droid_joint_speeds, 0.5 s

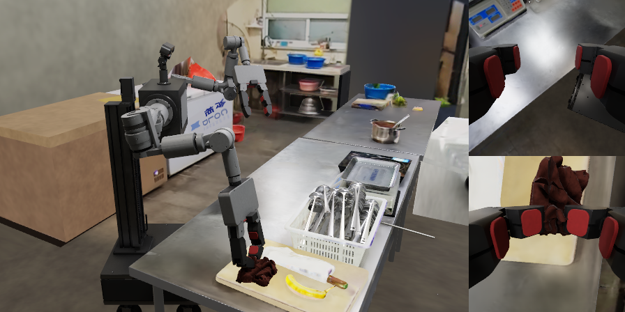R joints -6 4 18 -78 79 88 18, 477 -789 68, 21 -18 -96, -47 -88 6, 2. L joints -166 -81 104 -98 -74 125 0, 545 195 349, 20 -58 -79, -94 -34 1, 106. Torso joints 513. Base. Camera 410 -1988 900, 0 94 -34, 100 0 0

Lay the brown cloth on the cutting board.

[-0.02, 0.00, -0.02, 0.00, -0.01, -0.02, 0.02, 0.58, 0.00, 0.00, 0.00, 0.00, 0.00, 0.00, 0.00, 0.00, 0.000, 0.000, 0.000, 0.000]
